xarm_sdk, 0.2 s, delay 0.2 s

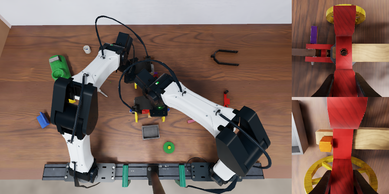R 253 -17 90, 2 1 -100, 100 2 2, 20. L 402 49 89, 3 -49 -87, -100 -2 -2, 20. Camera 56 27 794, 34 0 -94, 0 -100 0
right.set_servo_cartesian([253.1, -17.3, 90.4, 178.7, -0.3, 91.3])
right.set_gripper_position(183)
left.set_servo_cartesian([401.8, 48.9, 89.3, -178.4, -29.6, -89.5])
left.set_gripper_position(184)

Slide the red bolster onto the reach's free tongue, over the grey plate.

right.set_servo_cartesian([252.8, -17.3, 90.4, 178.6, -0.3, 91.6])
right.set_gripper_position(40)
left.set_servo_cartesian([400.1, 50.6, 92.9, -177.8, -29.1, -89.3])
left.set_gripper_position(40)
